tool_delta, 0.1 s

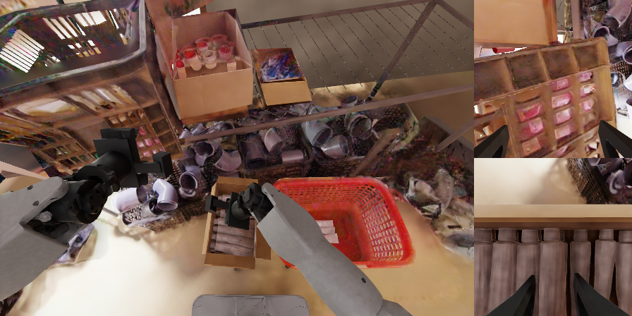R -26 746 230, -41 91 4, 9 0 100, 33. L -220 436 294, 7 56 82, 4 82 -57, 78. Base. Head 0 58. Camera 1422, 0 85 52, 100 0 0

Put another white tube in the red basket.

R495501510500500502501 L500500500
